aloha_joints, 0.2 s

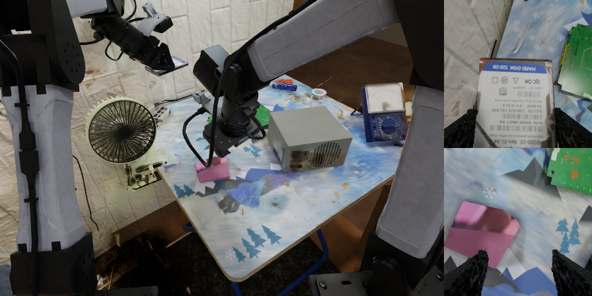R joints 39 98 62 -31 9 0, 318 -13 70, 40 10 -91, 56 -81 16, 60. L joints 0 127 119 -49 30 38, 549 144 179, 46 -50 -73, -74 -68 0, 67. Camera -153 12 461, 76 -1 -64, -5 -100 -4
[0.000, 2.222, 2.085, -0.863, 0.521, 0.665, 0.71, 0.675, 1.712, 1.079, -0.535, 0.165, -0.005, 0.64]

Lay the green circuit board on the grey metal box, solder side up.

[0.000, 2.222, 2.085, -0.863, 0.521, 0.665, 0.60, 0.634, 1.628, 0.929, -0.175, 0.248, -0.470, 0.46]
